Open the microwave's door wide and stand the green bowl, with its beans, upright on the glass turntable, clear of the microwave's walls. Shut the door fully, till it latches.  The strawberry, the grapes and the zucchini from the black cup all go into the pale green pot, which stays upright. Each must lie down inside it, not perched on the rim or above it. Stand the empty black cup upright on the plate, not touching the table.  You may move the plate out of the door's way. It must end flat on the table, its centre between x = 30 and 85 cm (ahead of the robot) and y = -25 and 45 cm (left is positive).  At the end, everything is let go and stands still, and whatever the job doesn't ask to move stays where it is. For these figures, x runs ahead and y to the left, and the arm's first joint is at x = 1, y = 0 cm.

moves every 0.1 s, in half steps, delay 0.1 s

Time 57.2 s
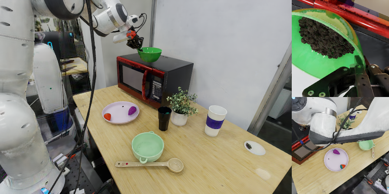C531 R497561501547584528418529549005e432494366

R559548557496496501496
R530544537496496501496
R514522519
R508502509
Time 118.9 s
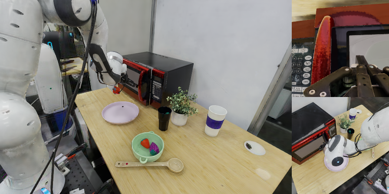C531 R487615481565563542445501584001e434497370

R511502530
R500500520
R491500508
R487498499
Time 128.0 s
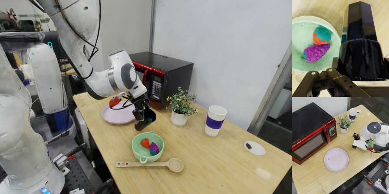C531 R501620396531595504534485593074e422479336

R450482468516536537490
R445482465517542541490
R441482461519546549490
R439482462521548553490
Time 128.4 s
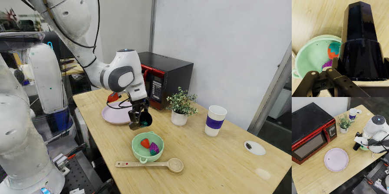C531 R494621390512599505556489582074e418478334

R446486466528542555490
R457490472534536556490
R476496483542526552490
R492500491549518549490
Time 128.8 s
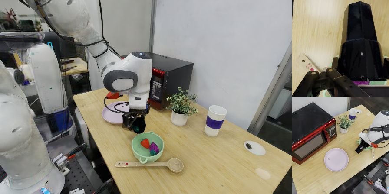C531 R485622382485597517574500567074e419478331

R508508500552510544490
R521516504554504542490
R533522503553502538490
R541524500550502534490
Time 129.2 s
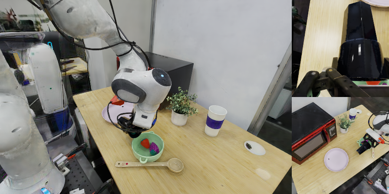C531 R482623380464584540577503564074e427480333

R545524499547502531490
R545520501545502527490
R544516503542502524490
R542512505539502522490
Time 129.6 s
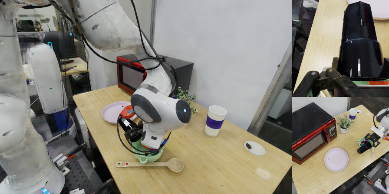C531 R484627378450567555577504564074e442487338

R542508505537502519490
R542504503534504517490
R542502503534504515490
R540502506532504516490
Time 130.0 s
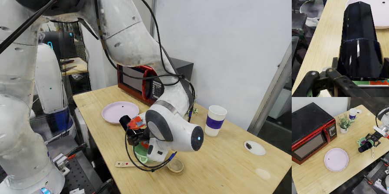C531 R485628376443551564576504565074e454494340

R540502506532504514490
R538502506532506514490
R532496514524506509490
R525490521519506504490
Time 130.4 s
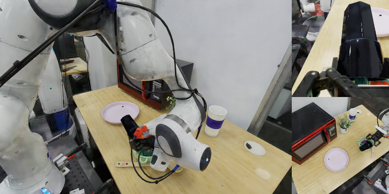C531 R486628375439537570576504565074e462501340

R517482531514504499490
R512470538509504496490
R508458539504504491490
R504444540499506488490
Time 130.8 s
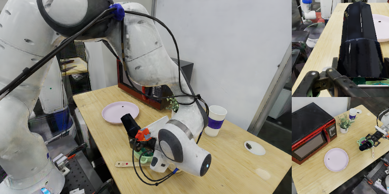C531 R485627378437533570575503566074e463502340

R500432541495508485490
R494424540490508484490
R496440531491508486490
R499456523493508487490
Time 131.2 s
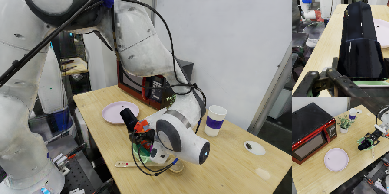C531 R485619382438537570575501566074e458497339

R502476512494508491490
R503490505496508493490
R505496505497508495490
R507496505497506495490
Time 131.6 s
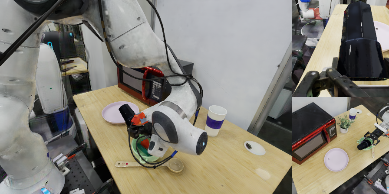C531 R484617383439538570576501565074e454494338

R509492506497506495490
R510490508499506496490
R508490509
R505494505
